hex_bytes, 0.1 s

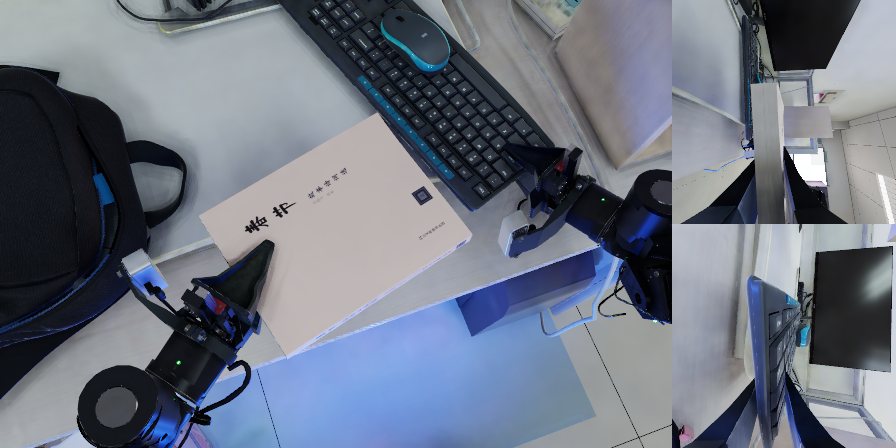R 220 712 336, -69 23 69, -15 -97 17, 25. L -69 576 166, 52 5 85, 0 -100 6, 19. Camera 795, 0 94 33, 100 0 0

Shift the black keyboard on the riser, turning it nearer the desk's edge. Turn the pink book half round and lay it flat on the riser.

800800800800800800FFF8018267C58057187EFFFF
